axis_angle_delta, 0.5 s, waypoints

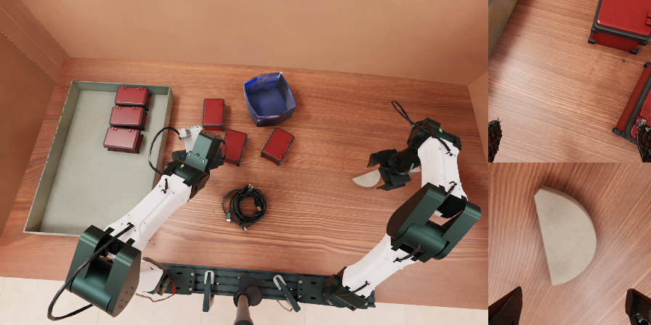R 346 -385 66, -7 18 -98, -94 -34 0, 70. L 369 171 108, 58 18 -79, 30 -95 0, 90. Camera 74 20 893, 33 1 -94, 7 -100 1

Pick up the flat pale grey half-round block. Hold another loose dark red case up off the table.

right position: 0.0 0.0 0.0; rotation: 0.34 0.94 0.04 0.1; gripper: 7.0
left position: -2.0 -7.4 0.0; rotation: 0.02 -0.03 -1.00 26.6; gripper: 9.1
